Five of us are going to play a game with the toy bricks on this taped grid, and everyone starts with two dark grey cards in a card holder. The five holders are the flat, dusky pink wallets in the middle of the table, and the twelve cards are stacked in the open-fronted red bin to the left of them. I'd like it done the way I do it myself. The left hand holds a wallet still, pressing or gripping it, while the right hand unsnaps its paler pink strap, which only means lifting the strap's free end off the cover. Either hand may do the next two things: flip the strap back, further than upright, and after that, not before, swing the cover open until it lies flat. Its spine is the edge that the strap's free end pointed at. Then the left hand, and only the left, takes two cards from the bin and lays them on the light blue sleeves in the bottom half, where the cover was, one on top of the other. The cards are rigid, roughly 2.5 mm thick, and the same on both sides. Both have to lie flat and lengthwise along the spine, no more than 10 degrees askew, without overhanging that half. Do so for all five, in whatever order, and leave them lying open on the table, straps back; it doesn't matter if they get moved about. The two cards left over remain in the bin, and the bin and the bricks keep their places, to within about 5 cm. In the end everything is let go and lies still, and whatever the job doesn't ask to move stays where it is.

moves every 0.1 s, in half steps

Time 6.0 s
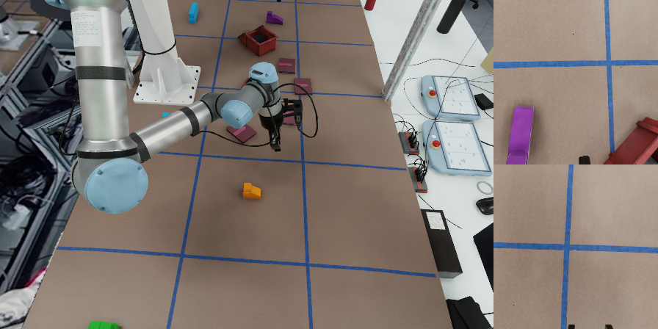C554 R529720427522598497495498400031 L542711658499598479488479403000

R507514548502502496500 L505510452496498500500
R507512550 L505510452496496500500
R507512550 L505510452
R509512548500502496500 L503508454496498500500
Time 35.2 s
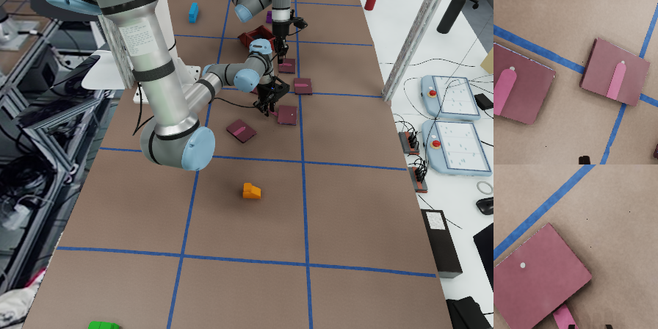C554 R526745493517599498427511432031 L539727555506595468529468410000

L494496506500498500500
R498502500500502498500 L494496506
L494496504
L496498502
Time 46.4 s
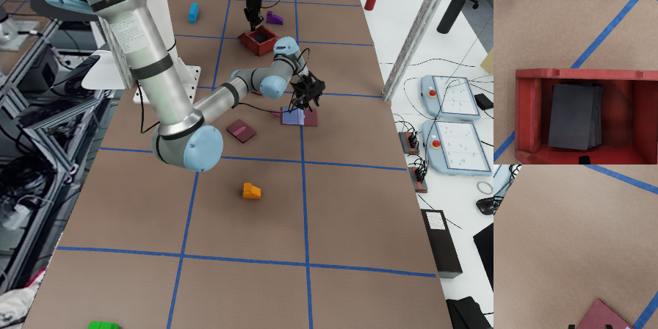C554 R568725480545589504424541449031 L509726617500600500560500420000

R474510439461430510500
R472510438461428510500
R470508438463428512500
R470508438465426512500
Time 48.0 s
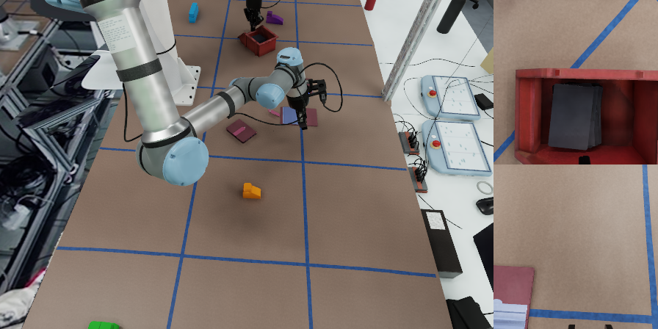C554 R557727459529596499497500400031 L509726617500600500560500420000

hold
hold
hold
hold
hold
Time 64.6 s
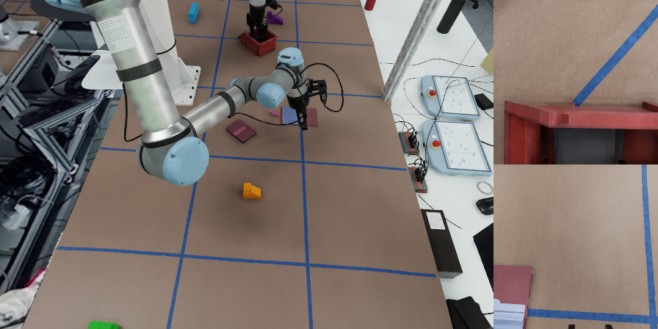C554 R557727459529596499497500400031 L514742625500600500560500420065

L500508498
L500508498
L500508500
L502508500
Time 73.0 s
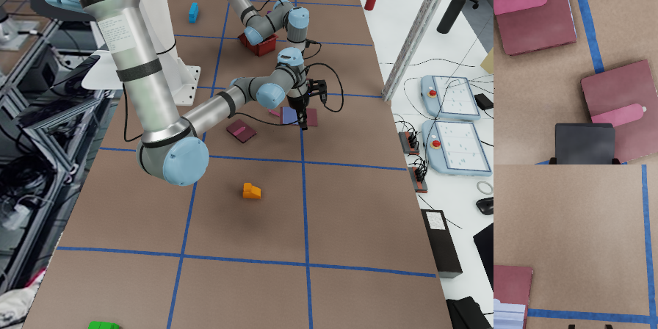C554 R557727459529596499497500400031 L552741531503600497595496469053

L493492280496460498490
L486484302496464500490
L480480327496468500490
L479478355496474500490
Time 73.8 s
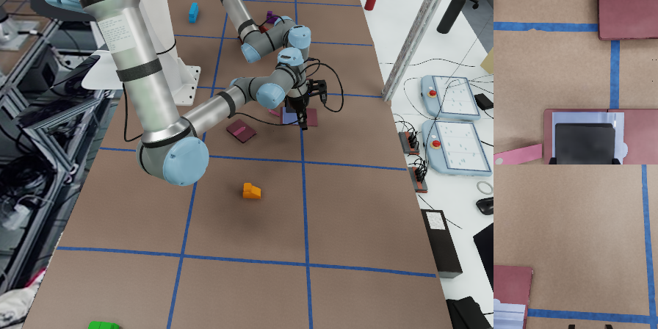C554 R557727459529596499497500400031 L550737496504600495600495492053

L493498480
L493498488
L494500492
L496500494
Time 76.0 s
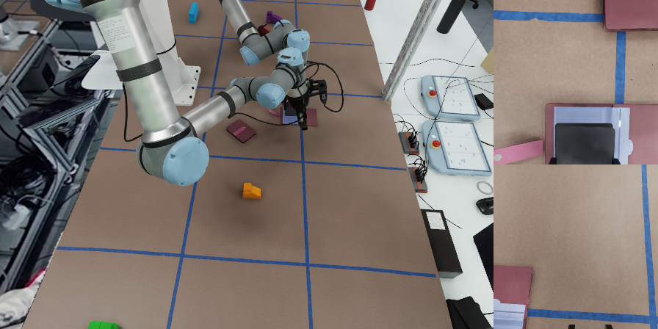C554 R557727459529596499497500400031 L549740494504600495600495493053

L500536502
L500532502
L500528502
L500524500
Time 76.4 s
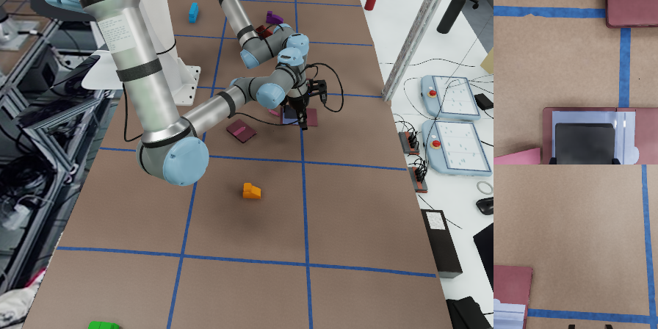C554 R557727459529596499497500400031 L549744495504600495600495492053

L500522500
L500518500
L500514500
L500508500500500500514
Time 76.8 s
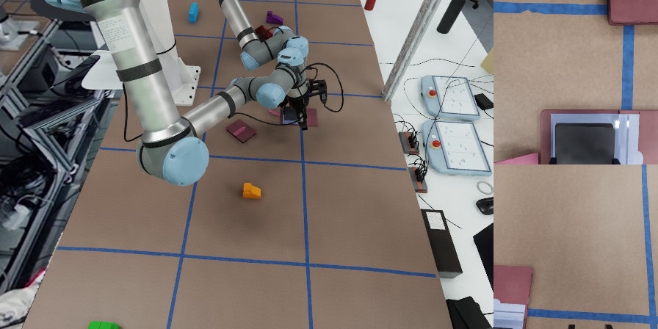C554 R557727459529596499497500400031 L549747495504600495600495492053

L500506500500500500512
L500502500500500500512
L498502500500500500512
L498500500500500500512
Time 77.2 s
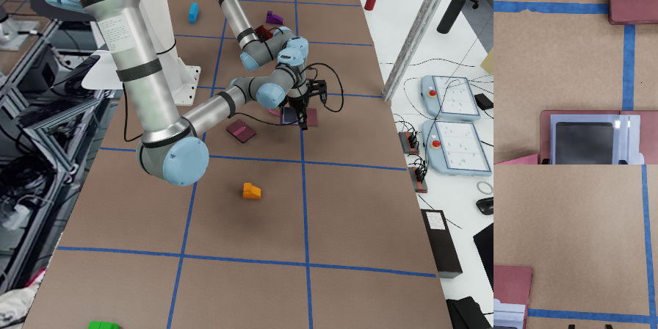C554 R557727459529596499497500400031 L549747495504600495600495492066

hold
hold
hold
hold
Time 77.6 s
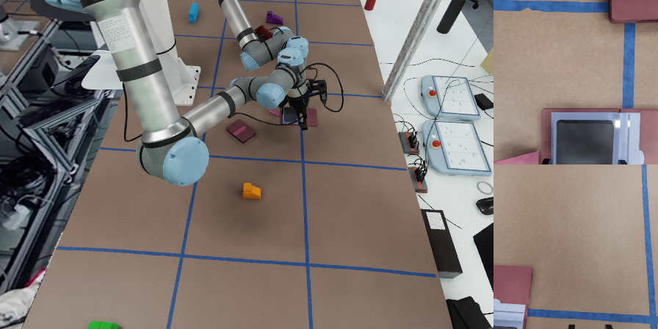C554 R557727459529596499497500400031 L549747494504600495600495492065

hold
L500504504
L500504504
L500490502
L500478500
L502450500500500500460
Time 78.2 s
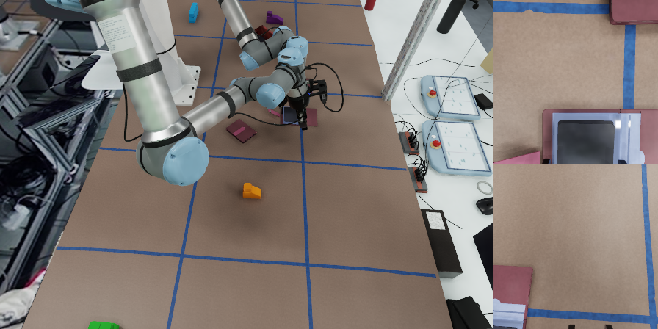C554 R557727459529596499497500400031 L549746495504600495600495492065

L502426500500500500460
L504394502500500500460
L506372504
L504394504500500500460
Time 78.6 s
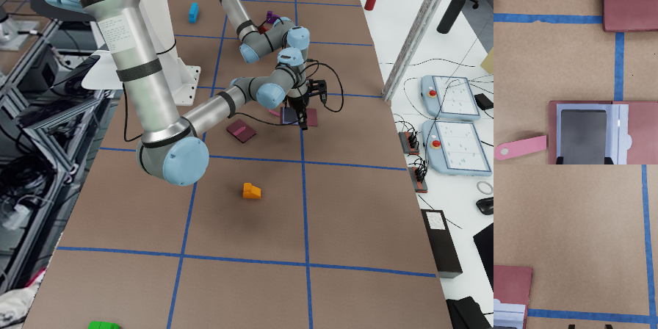C554 R557727459529596499497500400031 L548735494504600495600495492034

L504424504500500500460
L504456504500500500474
L504476502500500500475
L506488502500500500480
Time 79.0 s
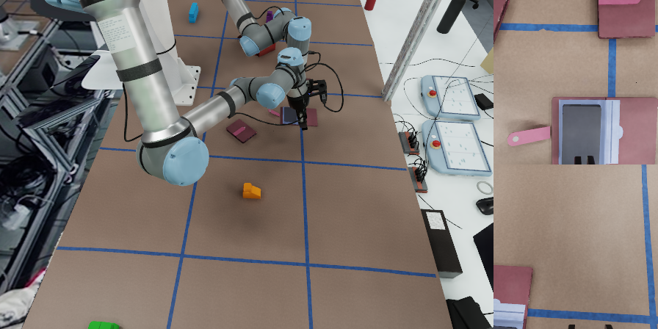C554 R557727459529596499497500400031 L548728494504600495600496492005

L506494502500500500492
L506496502
L506496502
L504496502
L504496502
L504498500
L504498500
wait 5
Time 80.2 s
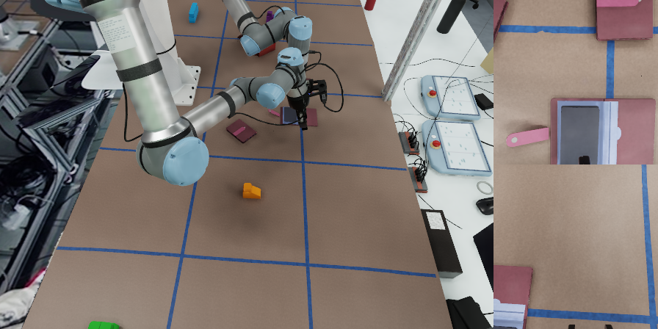C554 R557727459529596499497500400031 L549728495504600495600496492000

hold
L500496498
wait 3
L502502502498504500500
L511510513496510500500
L526522529492522502500
L543538553488534505500
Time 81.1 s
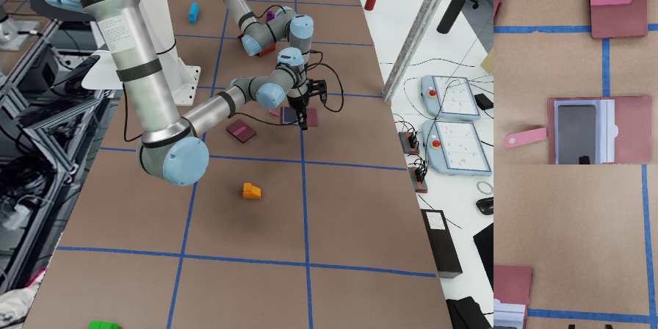C554 R557727459529596499497500400031 L550728495504600493599496488000

L559552577482548505500
L572560600478560505500
L582564623474570504500
L585562643470580502500
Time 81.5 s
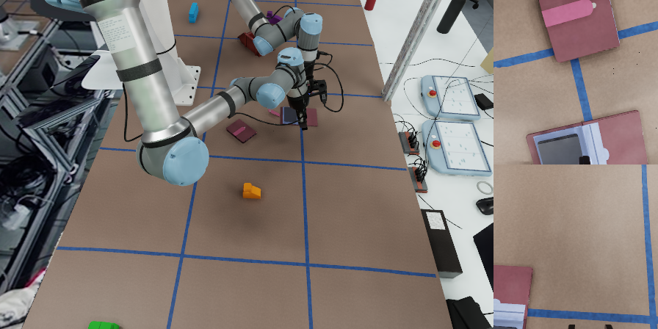C554 R557727459529596499497500400031 L558734505499599484594496466000

L586556661466586498500
L581548673464588494500
L573540682463588492500
L561530683463584490500
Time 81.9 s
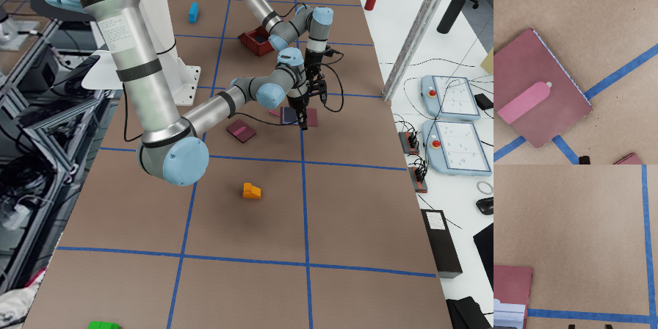C554 R557727459529596499497500400031 L568739524492595471575487436000

L549522677465578488500
L538516662469570488500
L526512639473558488500
L518508607481542491500
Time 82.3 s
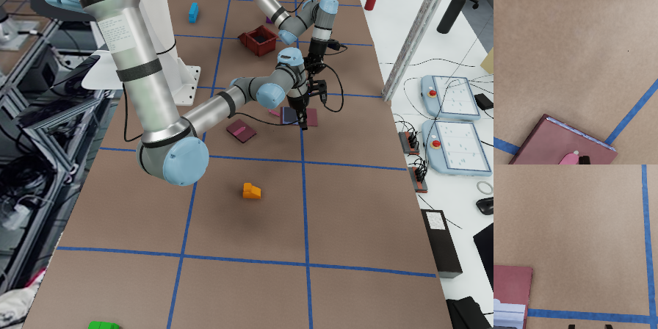C554 R557727459529596499497500400031 L574741543486591461552474419000

L510506574488528495500
L505506546494516496500
L502506528496508498500
L501506516
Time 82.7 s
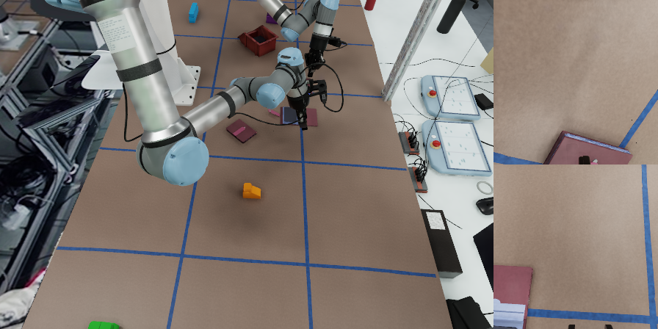C554 R557727459529596499497500400031 L575741549485590459544469416000

L501506510
L500506508
L498506508
L498506506
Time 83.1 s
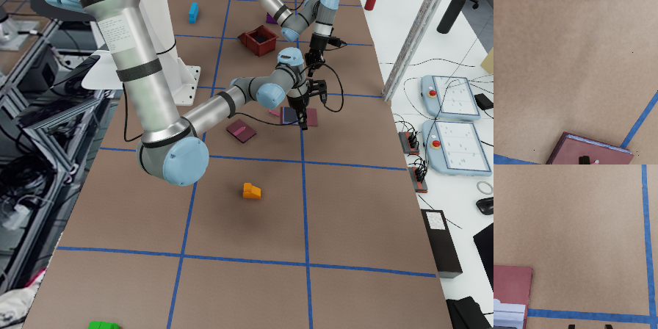C554 R557727459529596499497500400031 L575741550485590459543468416000

L498504506
L498504506
L498504506
L500504506
L500506506
L500504506
L500504506
L500504504
L500504504
L500504504
L500504504
L500504504
L500502504
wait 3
R505506518
R518520561
R534540630
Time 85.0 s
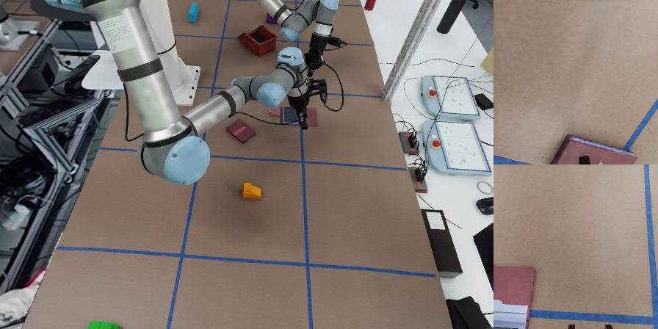C554 R558728460529596499497500400031 L575742551484590459544469416000

R547558710
R549566784
R537552740
R525546777500498500500
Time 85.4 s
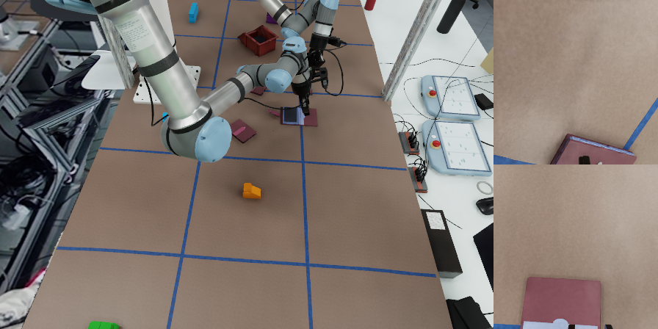C554 R563735485529596499497500400031 L575742551485590459544469416000

R512530706
R500524740
R490514759
R487508709
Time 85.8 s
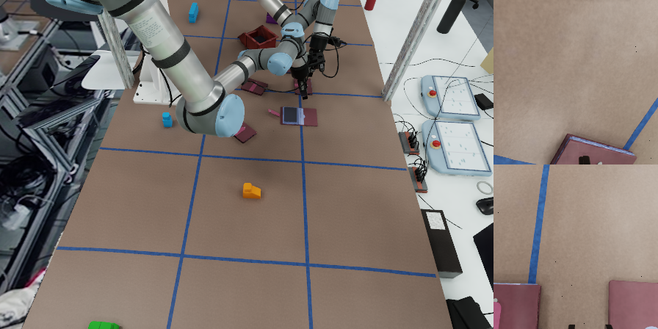C554 R565739517529596499498500400031 L575742551485590459544469416000

R480500704
R480496660
R483496613
R488496573
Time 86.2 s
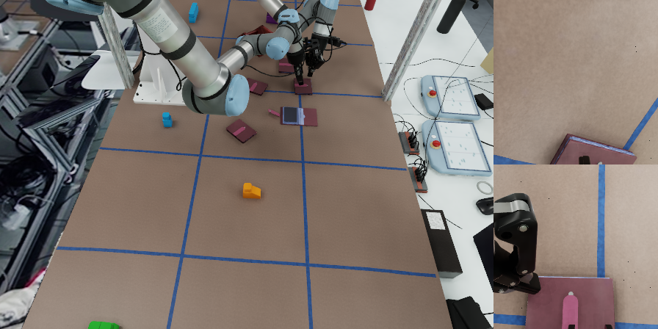C554 R563739537529596499498500400031 L575742551485590459544469416000

R492498541
R495500520
R498500508
hold
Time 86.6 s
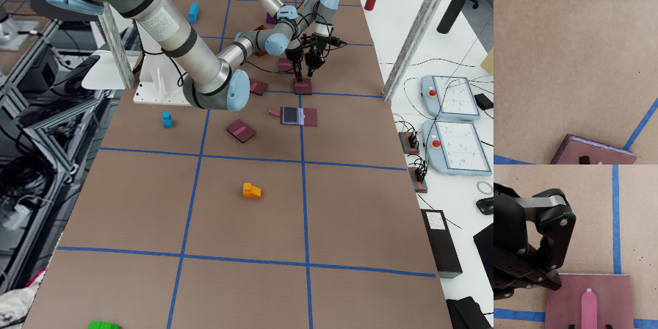C554 R562738542529596499498500400031 L575742551485590459544469416000

R502500494
R502500492
R502500492
R502500492
R502500492
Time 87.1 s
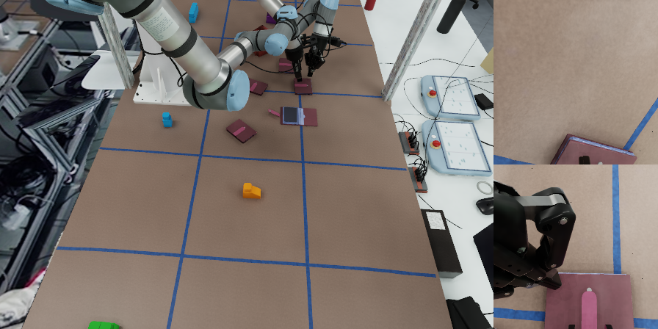C554 R561739541529596499498500400031 L575742551484590459544469416000

R502500494
R504498498
hold
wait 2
R508504502500500500494 L498510498
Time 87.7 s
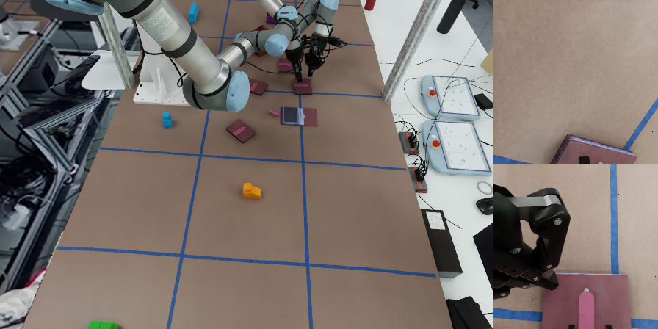C554 R562739541529596499498500400031 L575742551484590459544469416000

R514508501500500500494 L498516500
R516510503500500500494 L498520498
R518510505 L496522498
R518512505 L494522496
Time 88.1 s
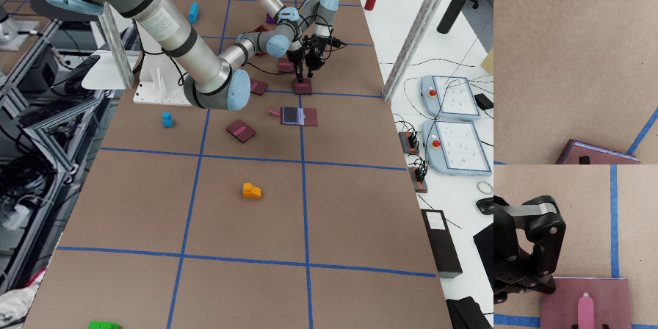C554 R563740540529596499498499400025 L575744551485590459544469416000

R518512505 L494522498
R516512503 L494518498
R514512503 L494514496
R512512503 L496508496
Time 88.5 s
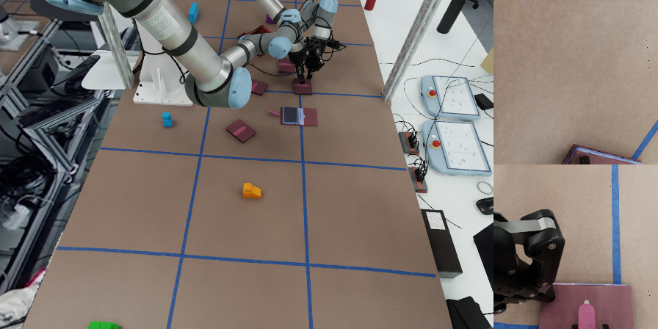C554 R565742541529596499498499400025 L575746551485590459544469416000

R512510503 L496506496
R510510503 L496504496
R510510503 L496504496
R508508504 L496504496
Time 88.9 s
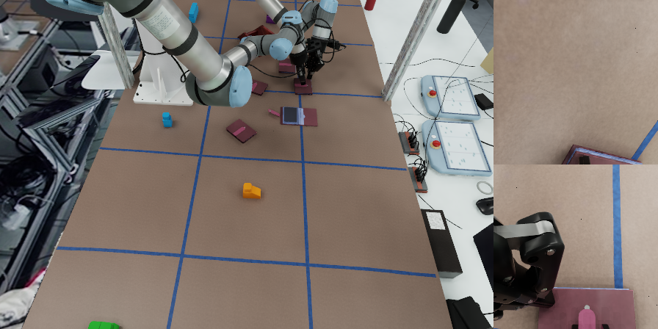C554 R566743540529596499498499400025 L575746551485590459544469416000

R506506504 L496504496
R504506504 L496504496
R504506504 L496504496
R504506504 L494504498
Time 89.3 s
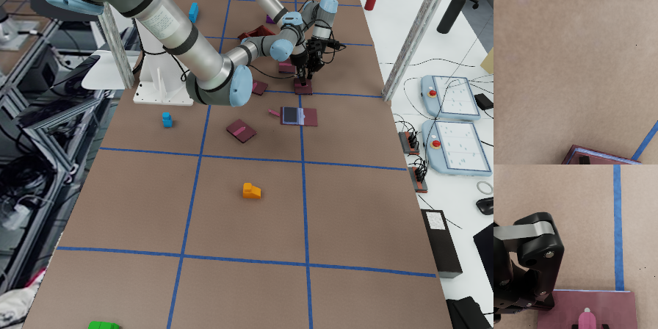C554 R567744540529596499498499400025 L575746551485590459544469416000

R502506504 L494504498
R502506504 L494504498
R502506504 L494504498
R502506504 L494504498
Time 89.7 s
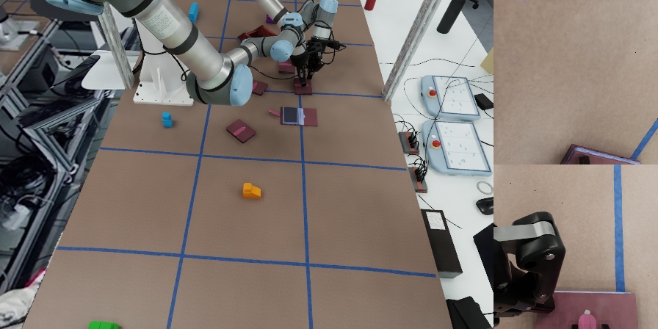C554 R567745540529596499498499400025 L575746551485590459544468416000

R502508504 L496504500
R502506504 L496504500
R500506506 L496504500
R500506506 L496504500
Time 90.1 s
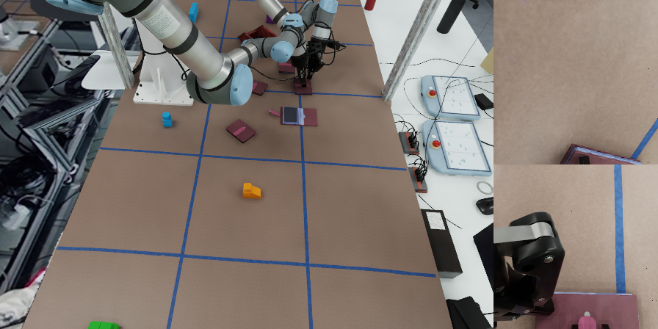C554 R568746540529596499498499400025 L575746551485590459544468416000

R500506506 L496504500
R500506506 L496504500
R498504506 L496504500
R498502506 L498504500
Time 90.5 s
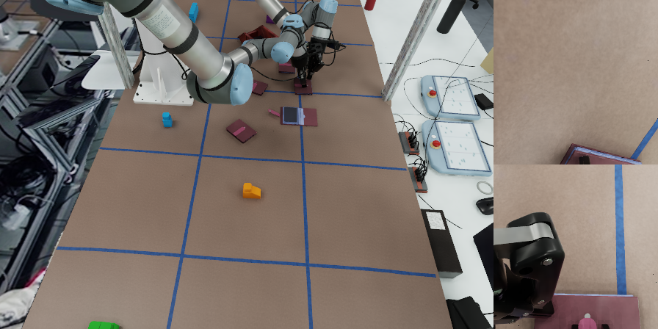C554 R568747540529596499498499400025 L575746551485590459544468416000

R498502506 L498502500
R496502504 L498502500
R496502504 L498502500
R496502504 L498502500
R496502504 L498502500
R496502504 L498502500
R496502504 L498502500
R496502504 L498502500
R496500504 L498502500
R496498504 L498502500
R498498502 L498502500
R498498502 L498502500
R498498502 L498502500
L498502500
R498498502500500500474 L498502500
R498498502500500500474 L498502500
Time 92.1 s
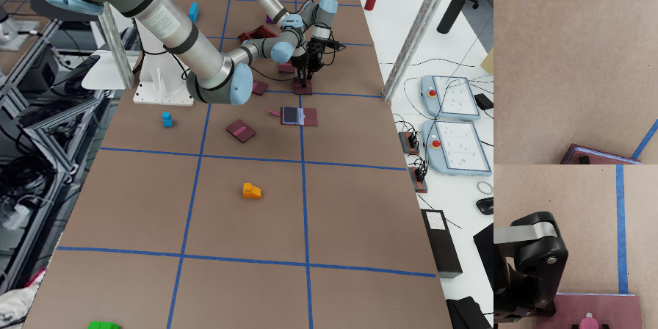C554 R568746541529596499498500400025 L575746551485590459544468416000

R498498502500500500474 L498502500
L498502500
R500500502500500500482 L498502500
R500500500500500500483 L498502500
R500500500500500500483 L498502500
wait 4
R500496500501500490490
R498492500501500480490
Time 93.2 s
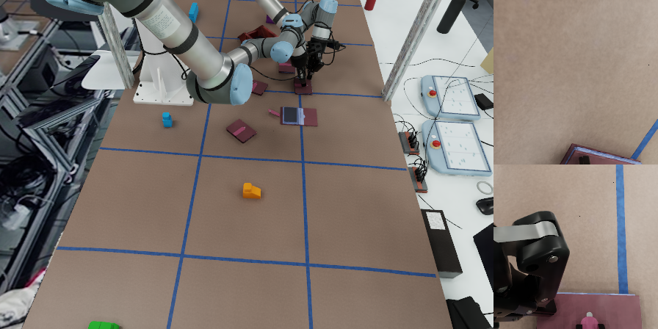C554 R568746541530595499498499400017 L575746551485590459544468416000

R496486500500500464490
R496482500499500450490
R494478500501500442490
R492476500500500436490
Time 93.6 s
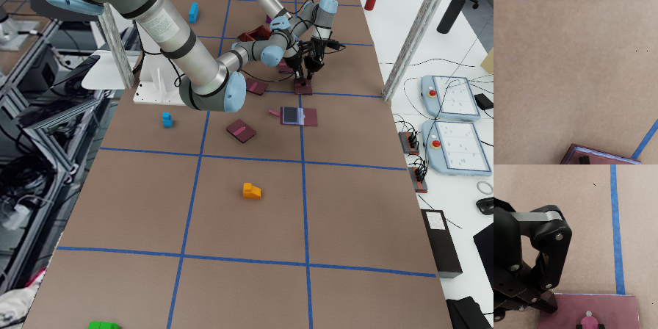C554 R567745541547588499498499400017 L575746551485590459544468416000

R488474501500500432490
R486474501500500430490
R490478501501500446490
R492484500500500464490
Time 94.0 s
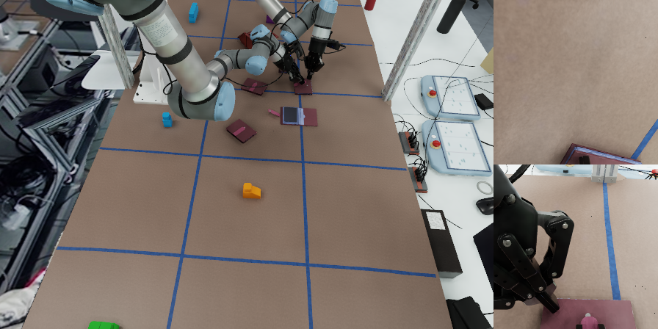C554 R566742541568573498498499400017 L575746551485590459544468416000

R494490500501500480490
R498494500501500490490
hold
hold
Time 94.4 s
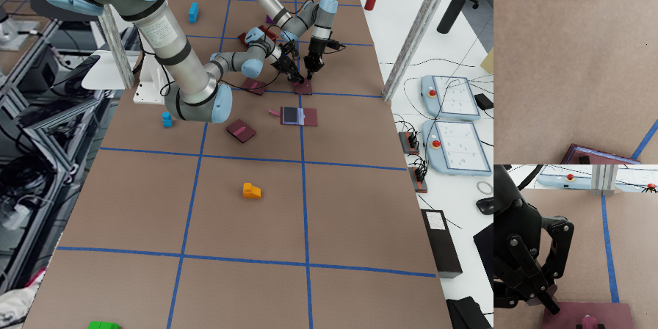C554 R565741541573569499498500400017 L575746551485590459544468416000

hold
hold
hold
R500500500500500500514 L498494502
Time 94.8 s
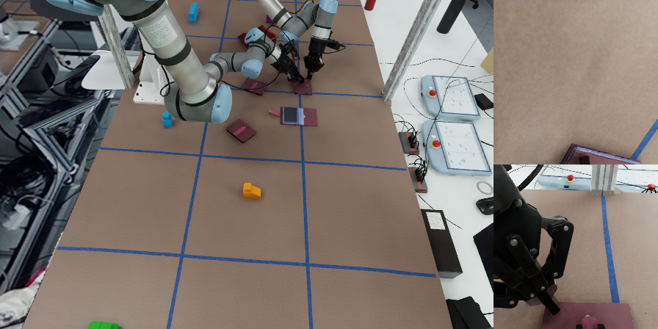C554 R565741541573568499498500400017 L575746551485590459544469416000

R500500500500500500514 L498484502
R500500500500500500514 L498476504
R500500500500500500514 L500468506
R500500500500500500513 L507462510
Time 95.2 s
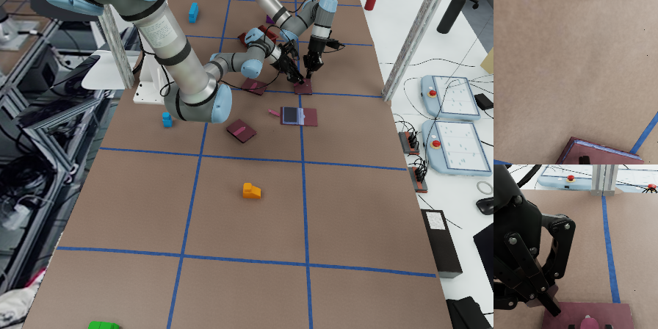C554 R565741541573568499498500400031 L574744551484590459544469416000

L511460513
R508502498499500516500 L513462519
R514504497500500532500 L513464521
R522504497499500546500 L516468527
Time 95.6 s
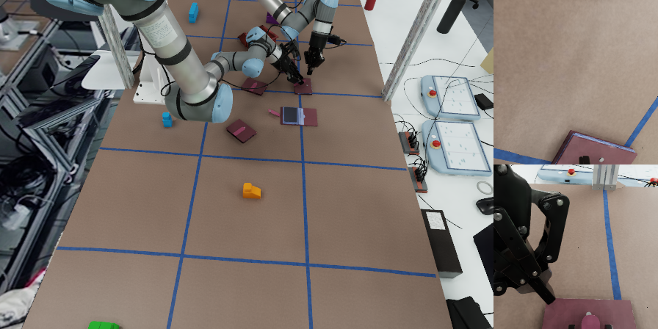C554 R565742541569572499499500400031 L574740552484590459544469416000

R532502496499500554500 L518470529
R534504496499500554500 L520474533
R536508496499500552500 L520476535
R536508494501500552500 L520478537
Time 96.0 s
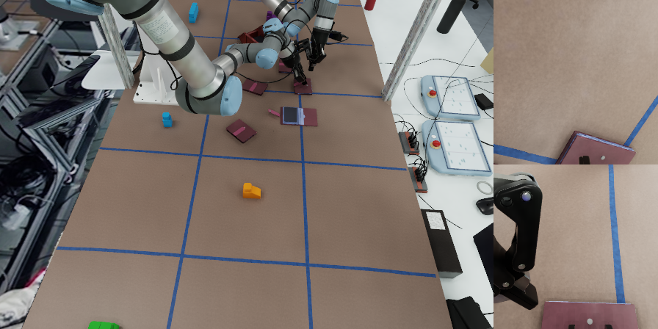C554 R569743541552586499499500400031 L576737556484590459544469416000

R536510494501500552500 L518480537
R531510490501502554500 L516480539502500500500
R527510488499502556500 L512482539504498498500
R521508481499502556500 L508482540
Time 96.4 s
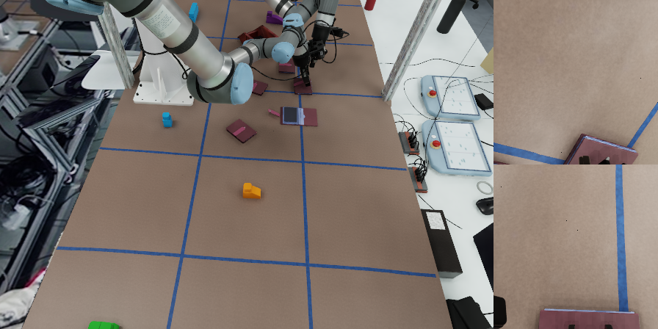C554 R572745541531595500499500400031 L577735560484590459544470415000

R514506473499500556500 L504482540506498498500
R502500470501500544500 L500482540506498498500
R492492470500500532500 L496484538506498498500
R487484477501502520500 L492484537506496498500
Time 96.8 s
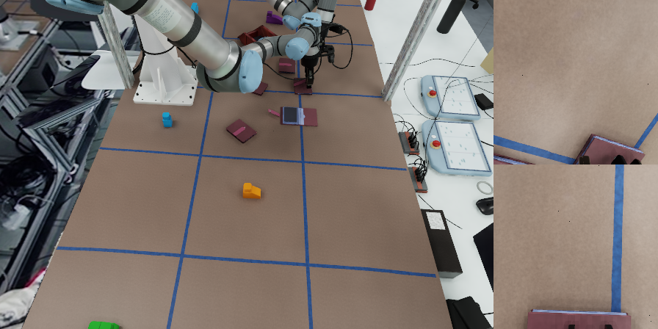C554 R572745538512599500499500400031 L576734564485591461544471415000

R483476483501502510500 L490484537506496498500
R481472489 L488484535506496498500
R479472489 L486484535506498498500
R477472491 L484486533
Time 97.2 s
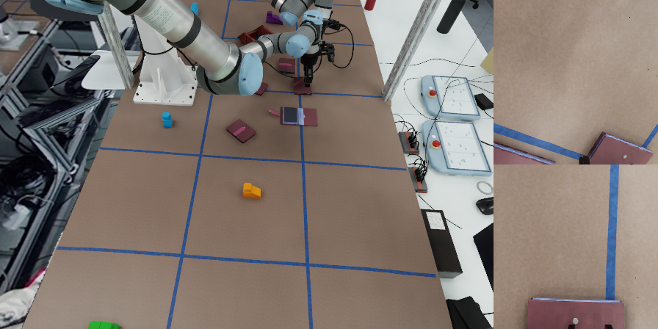C554 R570742537509600500499500400031 L574732568486592464545473415000

R476474493 L482486533504498498500
R472478494500506502500 L480486531504498498500
R468484496500510502500 L480486529506496498500
R462490496500518502500 L478488529506496498500
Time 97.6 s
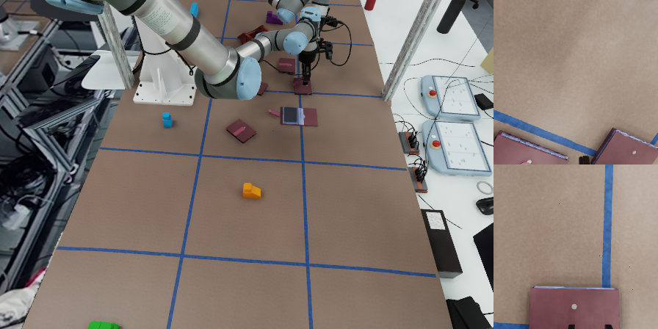C554 R567739537509600500497501400031 L572731572487593465546475415000

R460494496500524502500 L476488528506496498500
R460498496502530500500 L473490526506498498500
R460502496502536500500 L471492524506498498500
R462504496502540498500 L471492524
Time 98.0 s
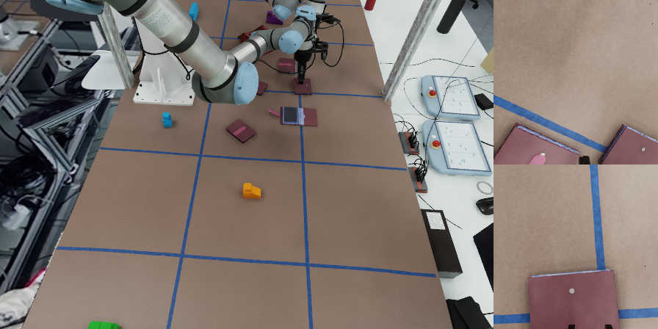C554 R562738537509600500485502401031 L568730575488594467547476415000

R462506496502542498500 L471492524506498498500
R462508496504544498500 L469492522
R462510496504544496500 L469492522506498498500
R462512498504544496500 L469494522
